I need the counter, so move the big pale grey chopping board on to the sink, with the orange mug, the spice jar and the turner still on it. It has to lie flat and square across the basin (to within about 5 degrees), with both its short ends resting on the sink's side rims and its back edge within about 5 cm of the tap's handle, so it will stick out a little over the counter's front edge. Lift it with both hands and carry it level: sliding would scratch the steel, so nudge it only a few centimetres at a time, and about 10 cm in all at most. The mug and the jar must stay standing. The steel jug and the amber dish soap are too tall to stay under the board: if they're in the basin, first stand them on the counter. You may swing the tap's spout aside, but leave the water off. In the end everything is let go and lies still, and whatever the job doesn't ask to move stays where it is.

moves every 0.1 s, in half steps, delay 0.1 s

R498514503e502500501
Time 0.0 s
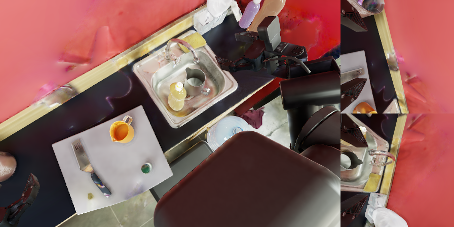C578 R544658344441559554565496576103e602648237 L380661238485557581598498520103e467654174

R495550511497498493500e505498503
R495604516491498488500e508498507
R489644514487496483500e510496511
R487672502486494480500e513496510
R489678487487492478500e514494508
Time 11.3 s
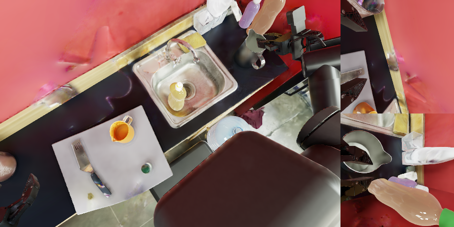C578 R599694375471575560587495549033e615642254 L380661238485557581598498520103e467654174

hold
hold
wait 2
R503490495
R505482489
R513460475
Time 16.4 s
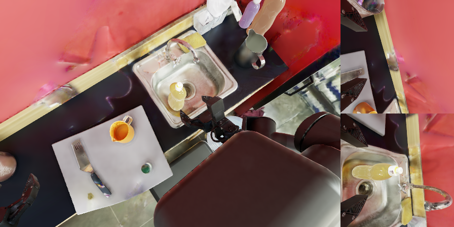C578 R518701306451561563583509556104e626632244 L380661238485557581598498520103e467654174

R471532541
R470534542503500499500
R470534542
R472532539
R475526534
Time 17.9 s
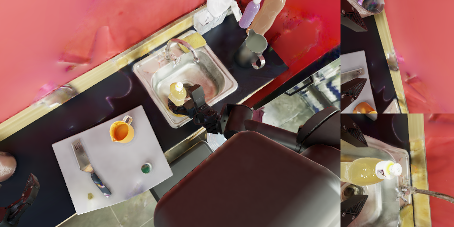C578 R506716322452561563583507556104e610645250 L380661238485557581598498520103e467654174

R493506508
R495502504
hold
hold
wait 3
R500500500501500498460
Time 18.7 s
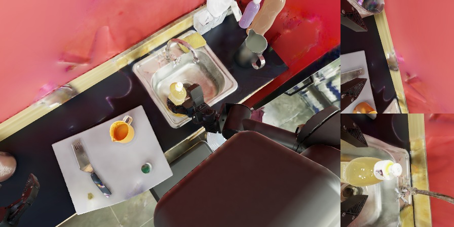C578 R505717323452560563583507556104e609645250 L380661238485557581598498520103e467654174

R500500500501500498460
R500500500500500500460
R500500500500500500460
R502500501500500500460
R502500501500500500460
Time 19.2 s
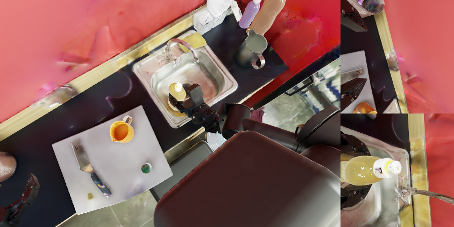C578 R505717323452560564583507556058e609646250 L380661238485557581598498520103e467654174

R500502500498500499460
R500502500498500499460
R500502500500500500460
hold
R501496498
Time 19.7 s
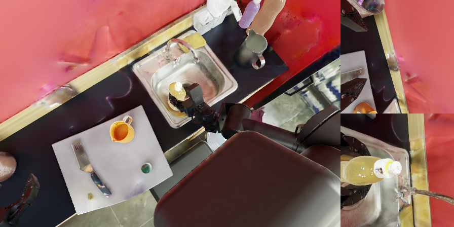C578 R505717324452560564583507556055e609645251 L380661238485557581598498520103e467654174

R501488498
R501468498
R501450503
R497428510
R495418511
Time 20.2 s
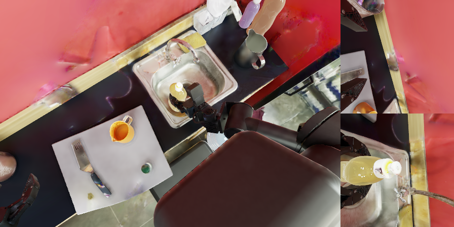C578 R506712322453562562583507556055e611644251 L380661238485557581598498520103e467654174

R495410509
R497404510503498502490
R497398510
R497394512505498503490
R497404510505498503490
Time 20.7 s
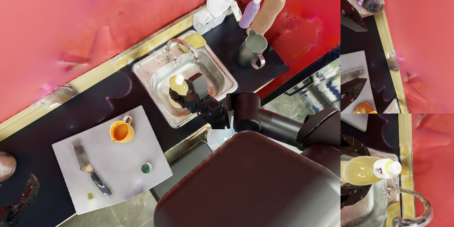C578 R505693322452563561582507557055e616641254 L380661238485557581598498520103e467654174

R498412511505498503490
R495434511505498503490
R496448514507500504490
R497470510
R498480508
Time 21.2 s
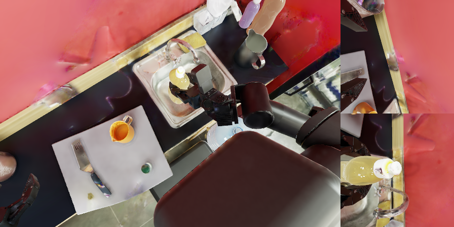C578 R505679322451562561581506559055e617640257 L380661238485557581598498520103e467654174

R498486508
R498486508
R498486508
R498486508
R497490505
R498494503
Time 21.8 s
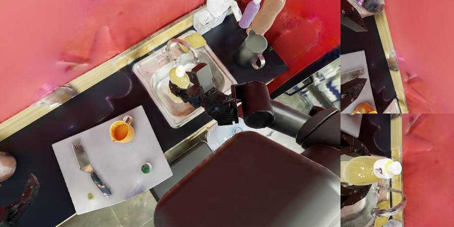C578 R505678323451561562581506559055e617640258 L380661238485557581598498520103e467654174

R499496502
hold
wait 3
R490500501
R479500504500498500490
R455504505501494498490
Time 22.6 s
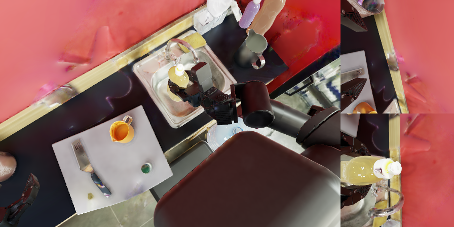C578 R504677324450560563581506558055e615641259 L380661238485557581598498520103e467654174

R436506508501490498490
R424502510502490501490
R423500512503490499490
R435502507501490498490
R434500509500492500490
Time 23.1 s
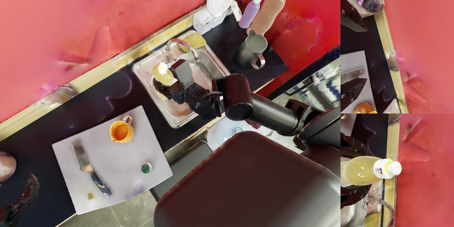C578 R489677326447560560576504564055e603647265 L380661238485557581598498520103e467654174

R428502510502492501490
R433502506502490501490
R435502507501490498490
R431504510502490497490
R432500508503492499490
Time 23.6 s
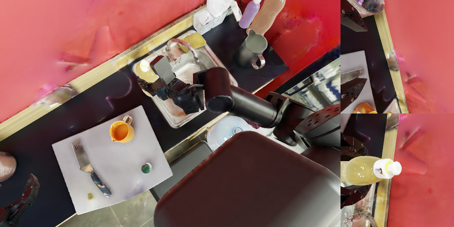C578 R473678329443559556571503570055e589649272 L380661238485557581598498520103e467654174

R435500507503492499490
R429504506501490498490
R433502506500490500490
R438502507500492500490
R444506508501494498490
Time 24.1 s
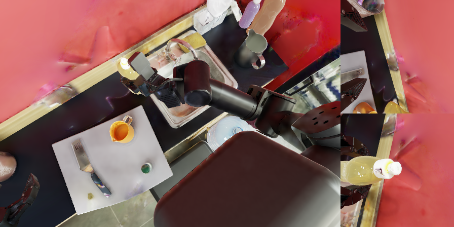C578 R457678331439559553566501575055e576649278 L380661238485557581598498520103e467654174

R449506504503494499490e463486529
R458510503e476486528
R470518503501496498490
R477518503
R482512499
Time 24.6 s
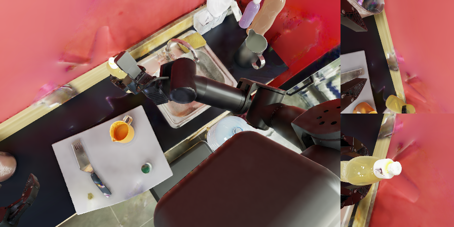C578 R447681333437559552563500577055e569647283 L380661238485557581598498520103e467654174

R488510497
R492512498
R492514498e501492514
R492514498e500492516
R496512500
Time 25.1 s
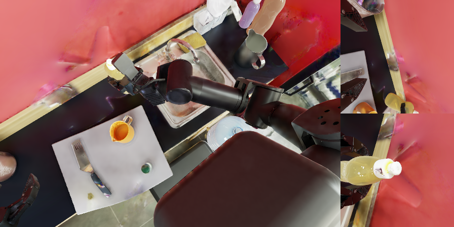C578 R444683332437558551563501578055e567646284 L380661238485557581598498520103e467654174

R497510501
R496510500
R496508500
R495504497
R498504496
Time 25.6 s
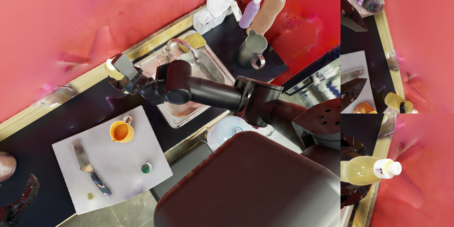C578 R444685333437558551563500577055e567646285 L380661238485557581598498520103e467654174

R499504495
R499504495
R499504495
R498504496
R499504497
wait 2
R501504498500498500530
R501502498500498500530
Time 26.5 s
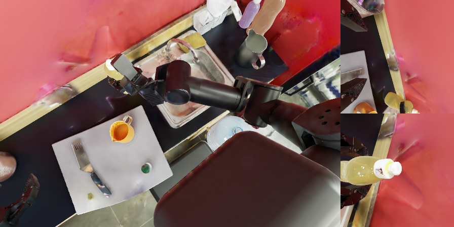C578 R443685333437558551563500578056e567646285 L380661238485557581598498520103e467654174

R503502499500500500527
R503504502501500498511
R503504499
R503504499
hold
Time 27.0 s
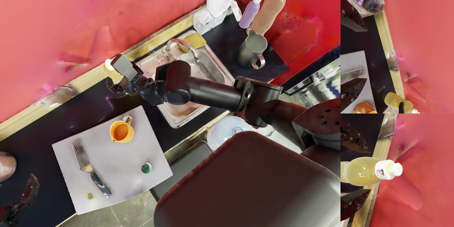C578 R443685333436558551563500578084e567646285 L380661238485557581598498520103e467654174

hold
R508492495
R513484489
R527466479
R539452470
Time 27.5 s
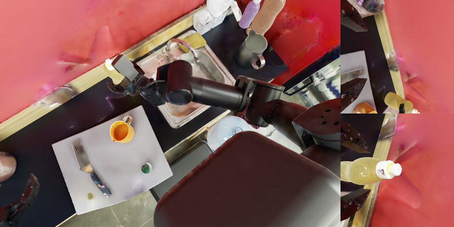C578 R445682331437558551562499578084e569646285 L380661238485557581598498520103e467654174

R549436462
R555426456
R553430459
R547438465e532498498
R533460476e522498499
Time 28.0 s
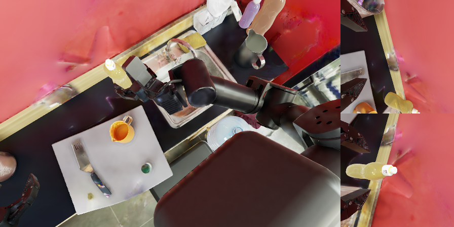C578 R457667321437558551562500578084e577646284 L380661238485557581598498520103e467654174

R520472486
R511488493
R503496499
hold
hold
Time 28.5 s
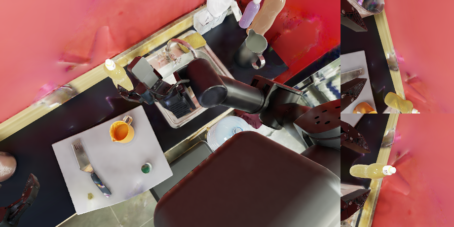C578 R461662318436558551562500578084e580646283 L380661238485557581598498520103e467654174

hold
R502508497497500501500e505502496
R506530490492502502500e517506484
R513558478484504504500e530510469
R521588461478504505500e547514454
R530608446477504507500e560512440
R541622429474502508500e571508429
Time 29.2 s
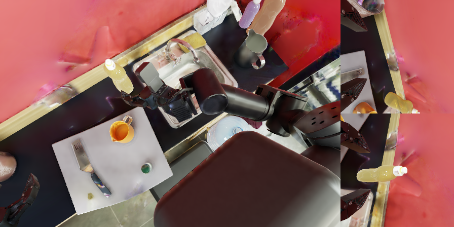C578 R463673314434560546564511576084e587648276 L380661238485557581598498520103e467654174

R551626412473500509500e579500419
R562620397475498510500e585490414
R572610378479496511500e588480413
R579592363481492512500e588468413
R582572346482488515500e586458416
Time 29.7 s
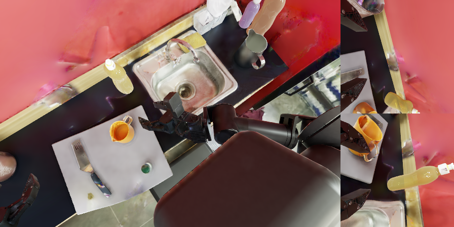C578 R475698291426557534559533574084e606646258 L380661238485557581598498520103e467654174

R583548340486484515500e579448424
R581526332486480515500e572444431
R576504340486480515500e561442441
R569490352489482514500e552444452
R559482372491484511500e541452464
